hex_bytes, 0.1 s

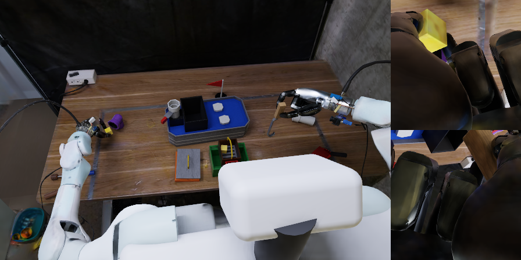R 284 703 586, -90 40 -17, 17 -4 -98, 15, tips 38 -145 240, 38 -168 240, 32 -137 143, 51 -142 133, 63 -144 118. L -393 977 698, 27 94 22, -65 1 76, 20, tips -39 151 233, -41 183 234, -17 148 143, 1 155 132, 19 160 122. Camera 1039, 0 81 59, 100 0 0

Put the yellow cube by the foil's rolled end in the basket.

800800800800800800FFF8008008008008008008008008008008008008008008007AF75D7E0814804835FFF800800800800800800800800800800800800800800800
